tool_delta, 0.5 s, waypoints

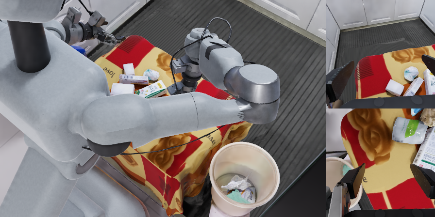R 72 1160 678, -13 97 -21, -46 13 88, 76. L -175 1041 958, 61 57 55, 67 -1 -74, 100. Camera 1810, 0 86 51, 100 0 0

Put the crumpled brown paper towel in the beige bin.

R583616498501500500500
